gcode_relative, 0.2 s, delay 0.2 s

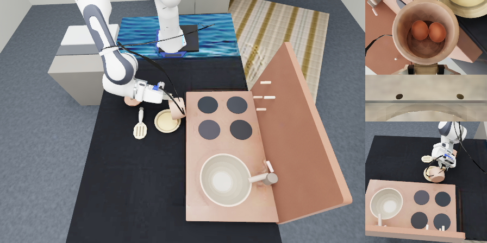R 479 15 123, 11 96 -27, -72 -11 -68, 36. Camera 940 91 770, -46 -3 -89, 1 100 -4

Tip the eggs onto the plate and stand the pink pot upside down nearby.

G91 G1 X1.4 Y-4.0 Z0.0 A3.2 B1.2 C0.1 S24.7
